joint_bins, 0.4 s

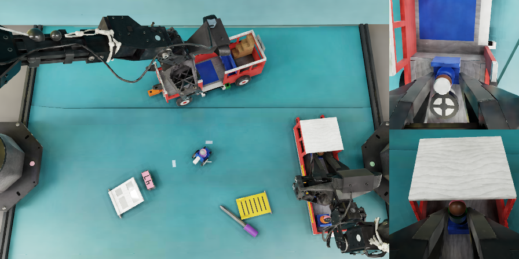R joints 44 24 53 131 -74 -11, 24 -269 35, 92 8 -39, 9 -100 0, 16. L joints 25 23 9 5 43 1, 216 34 64, 17 -22 -96, -93 -37 -9, 22. Camera -149 8 809, 29 1 -96, 0 -100 -1

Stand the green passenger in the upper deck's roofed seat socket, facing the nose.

127 128 128 127 128 128 0 128 128 128 128 128 128 89
